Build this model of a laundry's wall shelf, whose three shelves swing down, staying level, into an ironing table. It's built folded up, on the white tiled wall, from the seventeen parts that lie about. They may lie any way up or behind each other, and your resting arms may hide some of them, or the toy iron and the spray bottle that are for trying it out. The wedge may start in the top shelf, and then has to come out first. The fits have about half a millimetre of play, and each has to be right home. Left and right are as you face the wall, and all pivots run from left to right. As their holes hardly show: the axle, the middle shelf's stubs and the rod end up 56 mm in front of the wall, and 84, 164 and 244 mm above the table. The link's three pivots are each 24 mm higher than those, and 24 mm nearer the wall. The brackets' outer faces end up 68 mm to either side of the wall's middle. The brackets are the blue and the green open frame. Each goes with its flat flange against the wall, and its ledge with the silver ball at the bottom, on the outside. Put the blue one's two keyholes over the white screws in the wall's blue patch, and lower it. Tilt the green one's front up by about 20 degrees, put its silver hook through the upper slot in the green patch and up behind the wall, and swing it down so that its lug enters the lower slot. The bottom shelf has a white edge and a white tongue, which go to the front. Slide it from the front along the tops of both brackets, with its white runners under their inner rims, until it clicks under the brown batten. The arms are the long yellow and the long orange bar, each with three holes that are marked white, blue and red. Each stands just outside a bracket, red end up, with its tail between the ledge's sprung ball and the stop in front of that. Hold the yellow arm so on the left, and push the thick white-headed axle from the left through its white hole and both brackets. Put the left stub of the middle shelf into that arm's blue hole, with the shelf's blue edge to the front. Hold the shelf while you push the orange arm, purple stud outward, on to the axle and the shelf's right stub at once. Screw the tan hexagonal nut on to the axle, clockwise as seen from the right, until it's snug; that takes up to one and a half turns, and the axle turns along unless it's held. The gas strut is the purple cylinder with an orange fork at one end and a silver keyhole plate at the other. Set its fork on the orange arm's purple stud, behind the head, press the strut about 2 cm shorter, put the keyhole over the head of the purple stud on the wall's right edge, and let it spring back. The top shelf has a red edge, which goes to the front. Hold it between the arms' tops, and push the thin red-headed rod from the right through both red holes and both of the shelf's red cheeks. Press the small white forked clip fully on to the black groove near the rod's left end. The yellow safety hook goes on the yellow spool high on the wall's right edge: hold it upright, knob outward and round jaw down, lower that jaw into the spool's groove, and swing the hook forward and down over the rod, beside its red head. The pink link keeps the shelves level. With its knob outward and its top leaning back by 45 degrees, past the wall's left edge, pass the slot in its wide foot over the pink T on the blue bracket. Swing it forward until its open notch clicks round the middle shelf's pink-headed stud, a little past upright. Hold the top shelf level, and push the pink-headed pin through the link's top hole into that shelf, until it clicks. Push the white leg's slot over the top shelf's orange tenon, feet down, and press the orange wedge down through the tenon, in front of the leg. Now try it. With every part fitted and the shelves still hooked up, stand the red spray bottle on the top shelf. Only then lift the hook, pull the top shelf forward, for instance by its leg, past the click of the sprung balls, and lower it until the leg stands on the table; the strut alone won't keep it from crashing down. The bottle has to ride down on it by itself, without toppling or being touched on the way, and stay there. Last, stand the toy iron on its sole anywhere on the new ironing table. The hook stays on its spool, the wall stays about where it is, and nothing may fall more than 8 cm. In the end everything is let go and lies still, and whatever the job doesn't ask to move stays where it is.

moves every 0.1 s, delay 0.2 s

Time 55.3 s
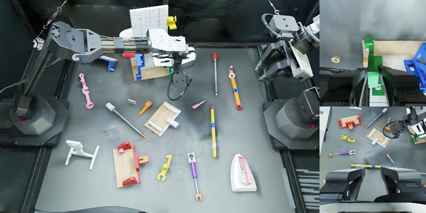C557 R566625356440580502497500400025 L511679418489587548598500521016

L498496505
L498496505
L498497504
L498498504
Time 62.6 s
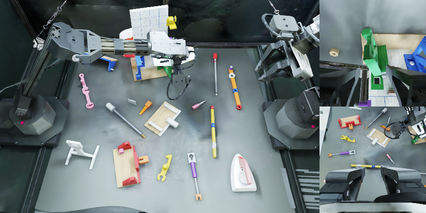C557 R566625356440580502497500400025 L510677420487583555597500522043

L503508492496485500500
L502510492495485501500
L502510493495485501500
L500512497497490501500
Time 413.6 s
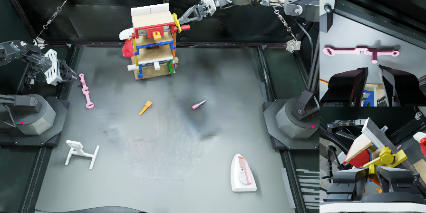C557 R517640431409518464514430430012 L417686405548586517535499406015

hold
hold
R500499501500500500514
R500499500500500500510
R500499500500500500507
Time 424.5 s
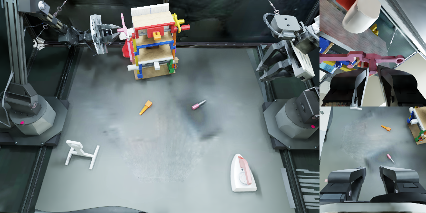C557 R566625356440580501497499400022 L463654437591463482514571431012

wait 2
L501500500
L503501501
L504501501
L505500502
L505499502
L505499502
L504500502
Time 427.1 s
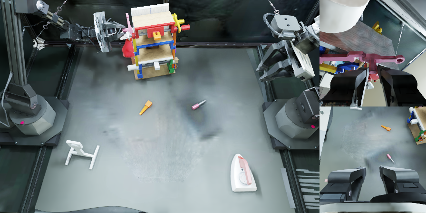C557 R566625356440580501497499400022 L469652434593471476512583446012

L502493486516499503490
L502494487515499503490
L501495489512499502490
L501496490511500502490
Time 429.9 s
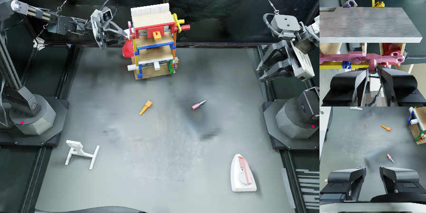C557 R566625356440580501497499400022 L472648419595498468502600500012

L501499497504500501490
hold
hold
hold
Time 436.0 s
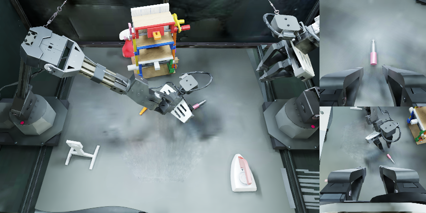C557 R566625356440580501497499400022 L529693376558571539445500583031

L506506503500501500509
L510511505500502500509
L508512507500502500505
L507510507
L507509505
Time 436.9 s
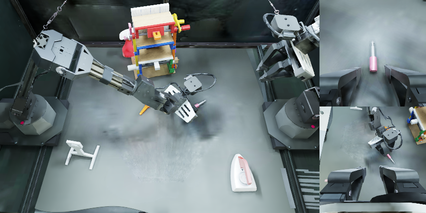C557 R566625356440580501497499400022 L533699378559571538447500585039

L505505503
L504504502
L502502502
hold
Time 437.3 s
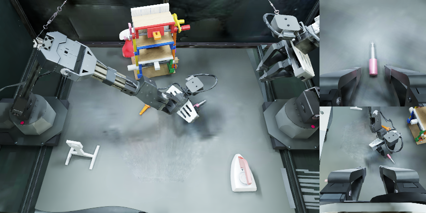C557 R566625356440580501497499400022 L535701379559571538447500585039

hold
hold
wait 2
L500501501500500500460
L500501501500500500460
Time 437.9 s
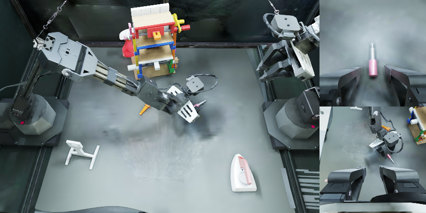C557 R566625356440580501497499400022 L535701380559571537447500585039

L500500501501500500475
L500500500500500500488
L500500499500500500488
L500500499500500500488
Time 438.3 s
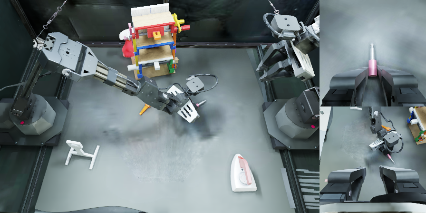C557 R566625356440580501497499400022 L536701380560571537447500585013

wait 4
R491500504502504502526 L500491499
R483500509504507505526 L500481499
R472498512507510508515 L500473496505500499490
R466498515509513510500 L503465493510499497490
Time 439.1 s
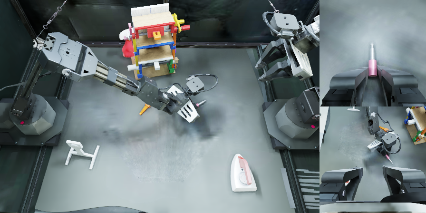C557 R565625357439579505493500400039 L535701380559572538447499585013

R458498517511516512500 L503466478521500495490
R453498519513518514500 L503469462529501493490
R452499520515519515500 L490471448535502493490
R453500519516520515500 L476476443538501495490
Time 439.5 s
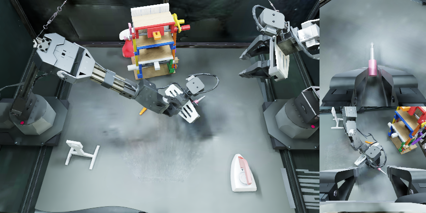C557 R552623363432569524473507404047 L534694379558563551443487581013

R454501520516520515500 L457476450538500499490
R454503520516520515500 L444475457536500502490
R454506522517521516500 L436472470532498503490
R454506523518521517500 L433469478529498504490
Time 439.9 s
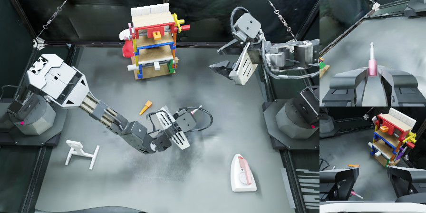C557 R536624371432551553446514417047 L524685360561533572442456569013

R453507524519523518500 L432464484525498504490
R452507526518524518500 L430462487522498504490
R455510532518525519500 L428463493520497505490
R458511535518526520500 L428464496518497505490
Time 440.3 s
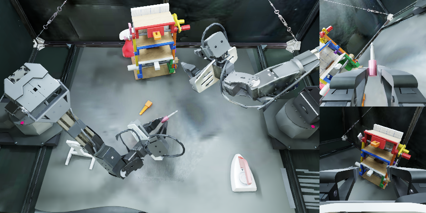C557 R519630379443526578423516438047 L501676352558510581444433549013

R465509536517524519500 L428464501516498506490
R471506535515522517500 L428465504516498506490
R481498533512517514500 L428465508515497506490
R489492531509513512500 L429465512514497507490
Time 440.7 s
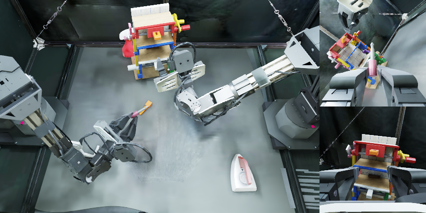C557 R506637389464503593407509463047 L480665351556497583447422533013

R494486525506507509500 L430466517513497508490
R497484522503503506500 L432466522512497508490
R500484513502501504500 L435467528512498508490
R501485506502500504500 L437467533511498509490
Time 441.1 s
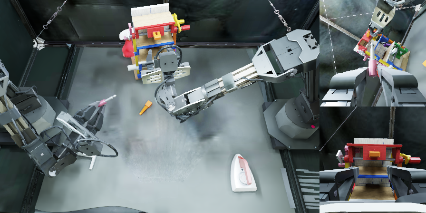C557 R500640400480489597402502480047 L453651355554488584454413517013

R502486501502500504500 L444468542509498510490
R502485500501500504500 L451469549508498511490
R502486500501500503500 L466475558504499511490
R502486500501500503500 L479479561502500511490
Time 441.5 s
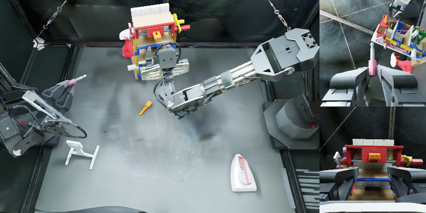C557 R499640403480489597402502480047 L433639366553486584464407507013

R503486500501500503500 L496487559499501509490
R503488500501501503500 L507491555497501506490
R502490500 L514495545496500504490
R501494500 L517496535496501502490
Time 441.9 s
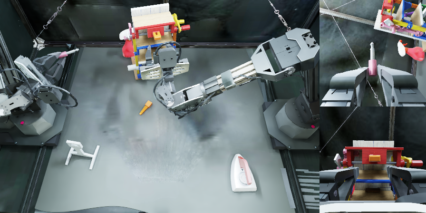C557 R499638403480488597402501480047 L427633388555496584478403510013

R501497500 L520498527496502503490
L522499523495503503490
L525500522493503503490
L528501522491503503490
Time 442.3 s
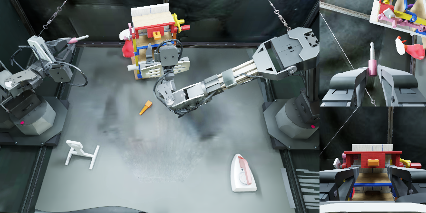C557 R500636403481487597402499481047 L432633402554506584482403519013

L534503525487502504490
L539507526484503505490
L539508523482503505490
L536509519481503504490
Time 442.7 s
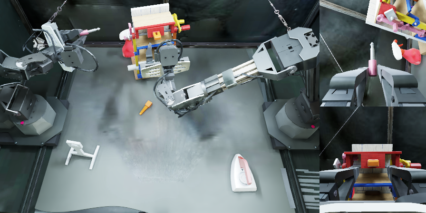C557 R500636403481487597402499481047 L441632410555518581484407532013

L532506511488502502490
L528505507494501501490
L520504502
L512503500
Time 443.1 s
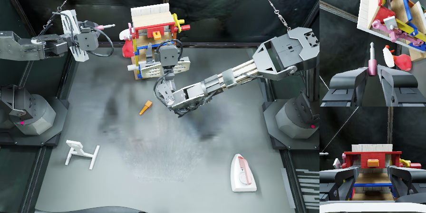C557 R500636403481487597402499481047 L451634417556533576488413547013

L508502499
L506503499
L506503498
L506503498
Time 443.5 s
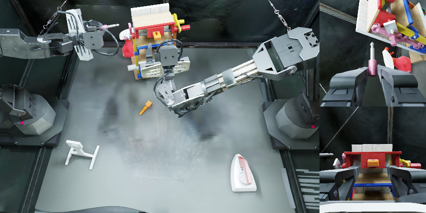C557 R500636403481487597402499481047 L453634418555534576488413548013

L505502499
L502501499
L501501500
hold
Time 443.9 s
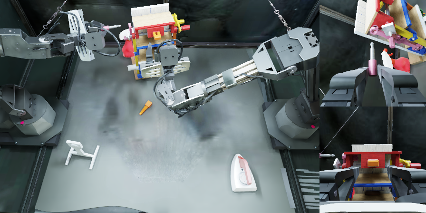C557 R500636403481487597402499481047 L455635417556535575489413548013

hold
R498499506
R498498512
R498498512
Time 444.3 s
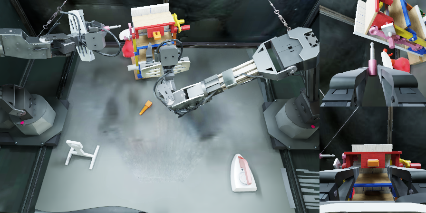C557 R500636403481487597402499481047 L455635417556535575489413548013

R498498513
R497497510
R497497511
R498498509
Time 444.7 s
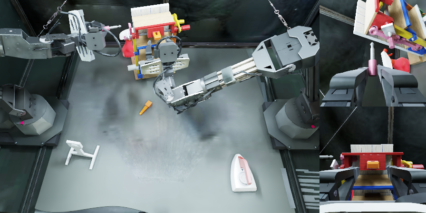C557 R499636406481487597402499481047 L455635417556535575489413548013

R498499510
R497498509
R497499509
R499499507
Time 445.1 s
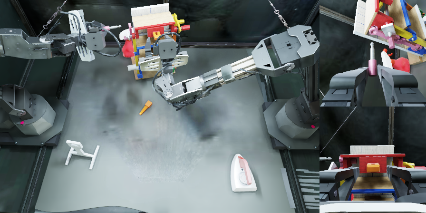C557 R499635408481487597402498481047 L455635417556535575489413548013

R499501504
R499501502
R499501502
R499501502
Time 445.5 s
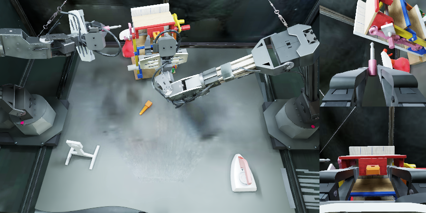C557 R498635410481487597402498481047 L455635417556535575489413548013

R499501502
R499501502
R499501502
R499502501
R500503500
R499502499
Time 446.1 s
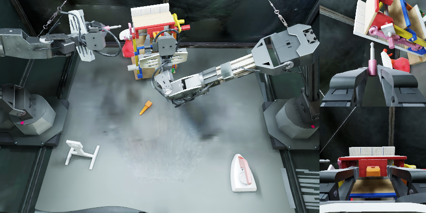C557 R498634410481487597402498481047 L455635417556535575489413548013

R499503499
hold
hold
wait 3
R500500500500499500460
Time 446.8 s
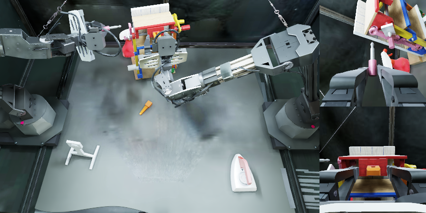C557 R498635410481487597402499481047 L455635417556535575489413548013

R501500500500499500460
R501500500500499500467
R501500500500500500479
R501500500500500500479
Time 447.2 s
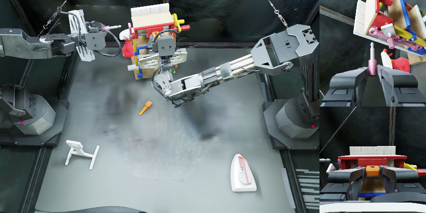C557 R498635410481487597402499481022 L455635417556535575489413548013

R501500500499500500479
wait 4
R500501499505500501490 L503500500
R499504498510500502490 L506500500499501500490
R499505497512500502490 L507501501
R498504498509500501490 L508499501
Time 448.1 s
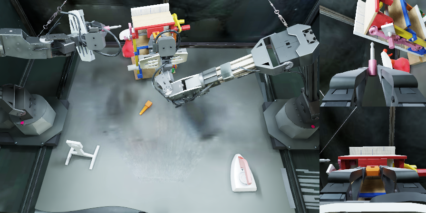C557 R498635410481484597402499480022 L455635417556535575489413549013

R498502500505500500490 L508500502500501501490
R499502501 L508499501
R499501500 L505498501
R498502500 L503498501
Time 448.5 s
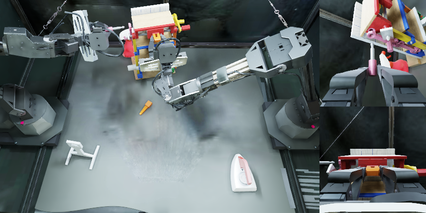C557 R498636410481477595402499480022 L458636417557537574491414550013

R498502501 L501498501
R499501501
hold
L501498500
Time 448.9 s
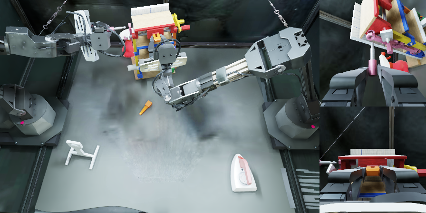C557 R498636410481475595402499480022 L459636417557537574491414550013

hold
hold
hold
hold
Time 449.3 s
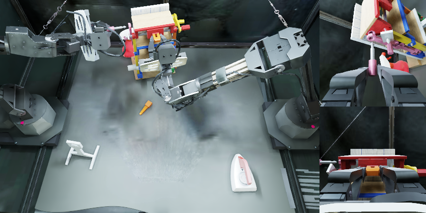C557 R498636410481475595402499480022 L459636418557536574491414549013

L501500501
L503499501
L505499501
L505499501
L505499501
L505499501
L506500500
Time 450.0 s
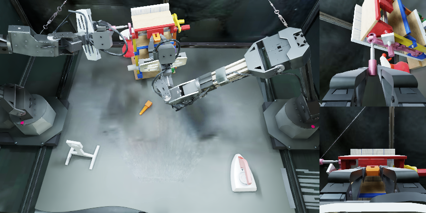C557 R498636410481475595402499480022 L460635418557536574491414549013

L506500500
L504500499
L502500499
L501499499
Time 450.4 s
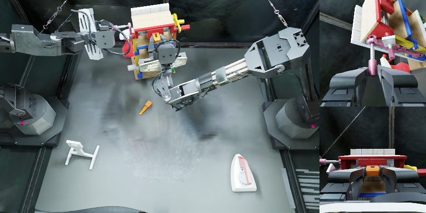C557 R498636410481475595402499480022 L462635419556536574491414549013

L502499498
L501499499
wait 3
L503500500
L506500501
L508500501
L508500502
L509500502
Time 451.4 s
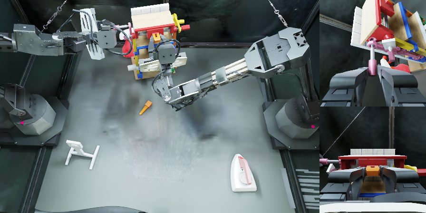C557 R498636410481475595402499480022 L464635419557536574491414549013

L509500502
L508500501
L508500501
L509500501
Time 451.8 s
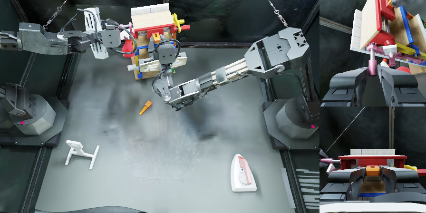C557 R498636410481475595402499480022 L466635420556536574491414549013

R499500498 L510501500
R498500498 L511500500
R499500498 L510500500
R499500498 L507500499
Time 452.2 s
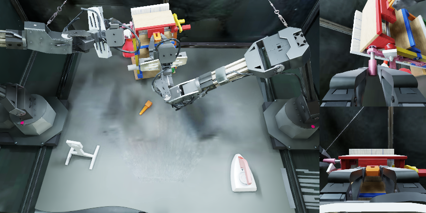C557 R498636411482475595402499481022 L469635421556536575491413549013

R499499498 L504500499
R499500498 L502500498
hold
hold
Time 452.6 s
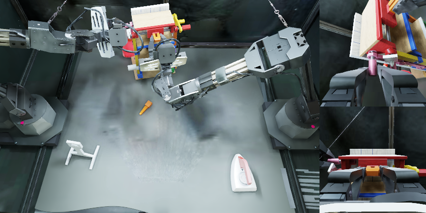C557 R498636410481475595402499480022 L471635421556536574491413549013

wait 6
L502500500
L503500500
L502500500
hold
hold
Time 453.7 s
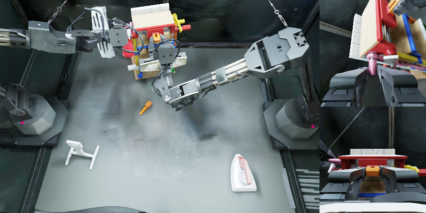C557 R498636410481475595402499480022 L471635420556536574491414549013

hold
R500500501500500500517 L501501500500500500514
R500500501500500500517 L501501500500500500508
R500500501500500500514 L501500500500500500505
L499499502
L498500502
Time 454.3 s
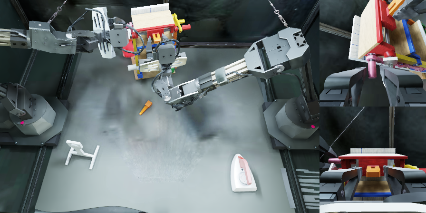C557 R498636410481475595402499480036 L472635420557536574491414550021

L498501502
L498501502
L498501502
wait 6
R502502491 L494497493500500500513
R504505482 L489494485500500500513
R507509469498498498500 L482490473500500500507
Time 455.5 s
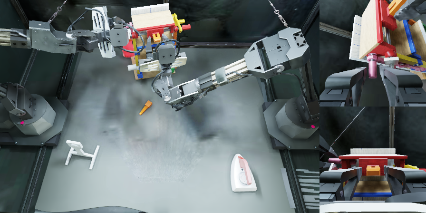C557 R498636410481475595402499480037 L472635420557536574490414550023

R509513459497495496500 L478489463
R518509457492488491500 L474498449
R527500458488482487500 L472508439
R537494461485478484500 L473518432502503505500
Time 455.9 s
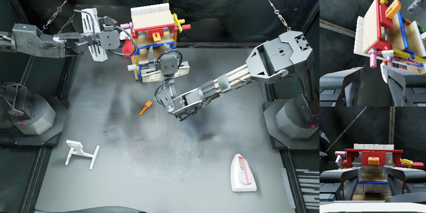C557 R500640400477478595403503477037 L465631411556536575489414550032

R543494464484476481500 L474522432504503510500
R547494466483475480500 L474525434508506520500
R550494468482474479500 L475526436511508528500
R550495470483475480500 L477528442513510533500
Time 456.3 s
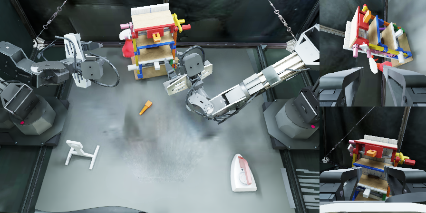C557 R512637387451502587414515451037 L456636388556538573497413548032

R549495471483476481500 L480525445514510534500
R545497473484477482500 L482523448513510534500
R542498475485479484500 L483523449513510534500
R539499476485481485500 L484523451513510534500
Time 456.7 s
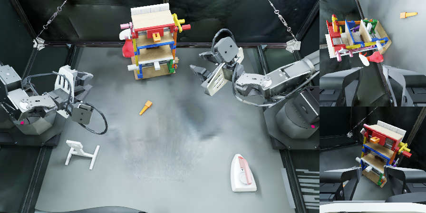C557 R529632377433532566437522426037 L448646367548548574537413532032

R537500477486482485500 L484523452512510534500
R537498477486483485500 L484523454512510533500
R537494478485483485500 L485523455512510533500
R538492477485483485500 L485524455512511533500
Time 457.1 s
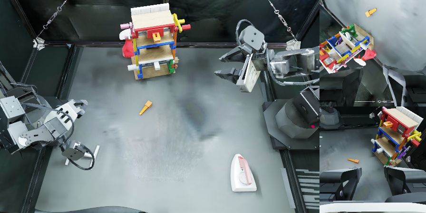C557 R543630369428554543461519410037 L442655350535553577573433512032

R539492477485484485500 L484525456512511534500
R533493478487486486500 L484526455512511533500
R527494479488488488500 L484528456512510532500
R520496482490490491500 L484530459509507524500
